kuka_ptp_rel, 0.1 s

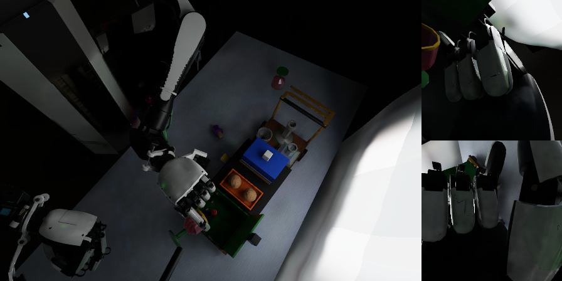R joints -77 -27 36 16 54 -115, 391 -327 150, 25 -24 -94, -71 -71 -1, 25, tips 39 93 67, 40 43 72, 23 74 8, 39 72 -5, 53 72 -17. L joints 29 -109 79 -43 -80 121, 526 -90 169, 57 -64 -52, 69 4 72, 43, tips 29 -107 73, 30 -38 76, 20 -74 9, 32 -73 -5, 47 -73 -20. Camera 578 -108 717, -26 32 -91, 77 63 0

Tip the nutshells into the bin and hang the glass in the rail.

R: GRIP(29.4)
L: PTP_REL {A1 0.34, A2 0.15, A3 0.14, A4 -1.08, A5 -1.00, A6 -3.71}
L: GRIP(0.0)
